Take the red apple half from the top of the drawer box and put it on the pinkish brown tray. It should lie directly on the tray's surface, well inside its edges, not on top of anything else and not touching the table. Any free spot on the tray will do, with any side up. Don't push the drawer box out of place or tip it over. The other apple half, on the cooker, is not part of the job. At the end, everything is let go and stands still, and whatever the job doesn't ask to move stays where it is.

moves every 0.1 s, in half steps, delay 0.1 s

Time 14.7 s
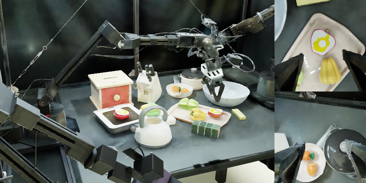C523 R556602600435557551572522566060 L570622527529596502504501400058

done
